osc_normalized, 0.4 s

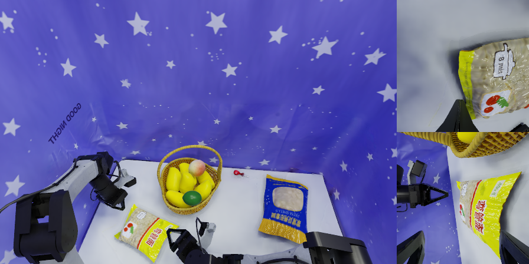R 156 69 122, 67 64 -39, -19 -36 -91, 73. L 292 285 73, -15 -25 -96, -49 -82 30, 0. Camera -71 3 842, 70 -3 -71, -4 -100 0

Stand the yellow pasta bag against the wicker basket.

[-0.102, 0.144, -0.129, 0.139, 0.005, -0.009, -0.47, 0.006, 0.003, -0.003, 0.000, 0.000, 0.000, 1.00]
